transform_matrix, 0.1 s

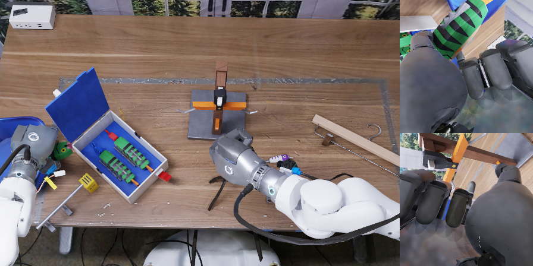R 424 -38 299, 85 -22 -48, -34 -92 -19, 43, tips -76 -135 228, -74 -188 229, -35 -148 128, -15 -150 123, 1 -156 118. L 449 412 191, 16 23 -96, 95 21 21, 47, tips -61 142 222, -62 201 222, -27 155 120, -5 155 118, 13 161 109. Camera 53 51 1195, 40 -1 -92, -1 -100 0
right matrix: 0.404 -0.343 0.848 0.424 -0.325 -0.920 -0.218 -0.038 0.855 -0.187 -0.483 0.299; gripper: 0.043; thumb: -0.076 -0.135 0.228; index: -0.074 -0.188 0.229; middle: -0.035 -0.148 0.128; ring: -0.015 -0.150 0.123; little: 0.001 -0.156 0.118
left matrix: -0.247 0.955 0.164 0.449 0.952 0.207 0.226 0.412 0.182 0.212 -0.960 0.191; gripper: 0.047; thumb: -0.061 0.142 0.222; index: -0.062 0.201 0.222; middle: -0.027 0.155 0.120; ring: -0.005 0.155 0.118; little: 0.013 0.161 0.109

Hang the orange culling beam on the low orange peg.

right matrix: 0.378 -0.282 0.882 0.430 -0.271 -0.945 -0.185 -0.029 0.885 -0.169 -0.433 0.317; gripper: 0.046; thumb: -0.076 -0.135 0.227
left matrix: -0.240 0.960 0.145 0.460 0.952 0.203 0.230 0.448 0.191 0.193 -0.962 0.198; gripper: 0.000; index: -0.061 0.201 0.222
